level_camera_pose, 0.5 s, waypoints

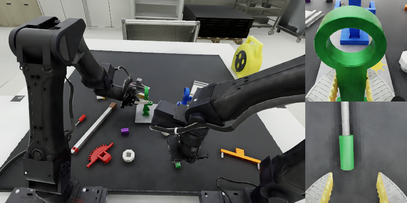R 111 466 265, 2 99 13, 99 -3 11, 39. L -14 432 511, 96 28 1, 1 -1 -100, 22. Camera 522, 2 65 76, 100 -4 0
R528617316502599513599497511039 L496608378596528501501499400022

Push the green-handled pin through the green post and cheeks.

R526617318500600504599499513039 L497608378596527501501500400000
